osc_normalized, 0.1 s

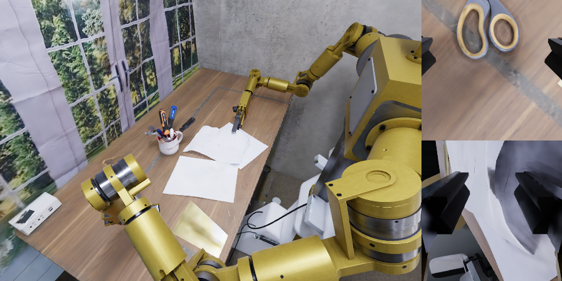R 452 -105 39, -4 90 -42, 2 -42 -91, 41. L 577 488 78, 23 -29 -93, -77 -63 1, 90. Camera 193 720 781, 31 -66 -68, -91 -42 -1

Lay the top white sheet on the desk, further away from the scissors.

[0.000, -0.003, -0.001, 0.000, 0.000, 0.000, 1.00, 0.000, -0.002, -0.006, 0.000, 0.000, 0.000, -1.00]
